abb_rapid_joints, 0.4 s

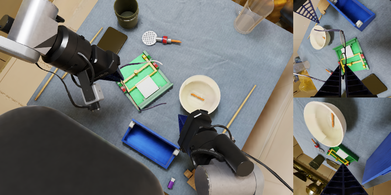R joints 4 -26 12 -137 -39 83 15, 282 -105 143, 37 40 -84, -88 -14 -45, 0. L joints -78 85 -95 -136 -113 -26 -31, 275 97 198, 12 -56 -82, -64 59 -50, 10. Camera 167 -56 904, 14 9 -99, 52 -85 0
T_ROB_R: MoveAbsJ [3.5,-26.1,11.6,-137.0,-38.9,82.5,15.0], vmax, fine, tool0;
T_ROB_R: g_MoveTo 0.0;
T_ROB_L: MoveAbsJ [-77.8,84.5,-95.0,-136.0,-112.6,-26.3,-31.1], vmax, fine, tool0;
T_ROB_L: g_MoveTo 9.7;

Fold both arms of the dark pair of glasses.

T_ROB_R: MoveAbsJ [1.0,-26.4,12.3,-134.1,-45.6,81.4,10.3], vmax, fine, tool0;
T_ROB_L: MoveAbsJ [-79.2,78.6,-93.2,-132.2,-119.4,-29.7,-30.7], vmax, fine, tool0;
T_ROB_L: g_MoveTo 0.0;
